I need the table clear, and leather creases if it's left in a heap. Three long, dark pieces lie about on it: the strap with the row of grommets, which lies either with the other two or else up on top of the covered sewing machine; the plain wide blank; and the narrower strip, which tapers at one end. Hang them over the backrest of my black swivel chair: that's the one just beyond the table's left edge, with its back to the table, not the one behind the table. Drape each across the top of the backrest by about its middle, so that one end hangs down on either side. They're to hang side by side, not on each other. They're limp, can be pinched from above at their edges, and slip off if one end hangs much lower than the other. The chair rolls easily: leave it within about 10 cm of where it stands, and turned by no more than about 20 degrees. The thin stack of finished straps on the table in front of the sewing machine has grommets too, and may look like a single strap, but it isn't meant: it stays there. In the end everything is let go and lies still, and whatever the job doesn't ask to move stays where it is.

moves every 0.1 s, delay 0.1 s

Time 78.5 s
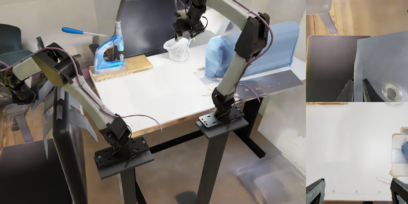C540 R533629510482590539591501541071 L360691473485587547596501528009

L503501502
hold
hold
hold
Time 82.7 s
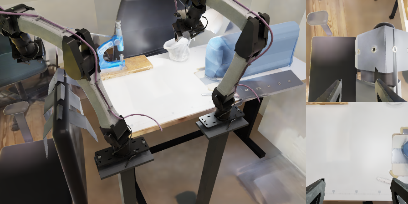C540 R533629510482590539591501541071 L383633467487587548596499528037

hold
hold
hold
hold
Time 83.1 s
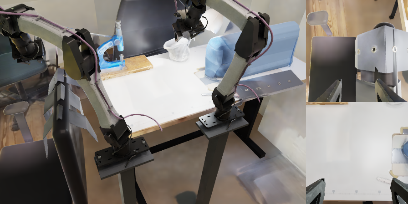C540 R533629510482590539591501541071 L383633467487587548596499528037

hold
hold
hold
hold
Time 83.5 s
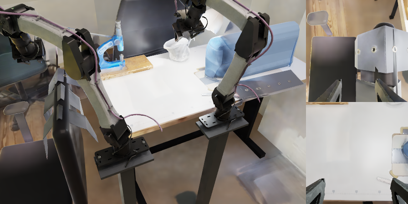C540 R533629510482590539591501541071 L383633467487587548596499528037

hold
hold
hold
hold
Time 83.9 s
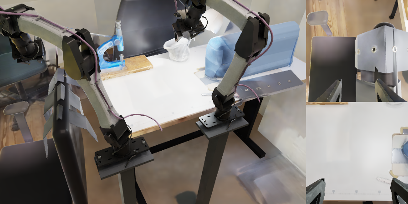C540 R533629510482590539591501541071 L383633467487587548596499528037

done
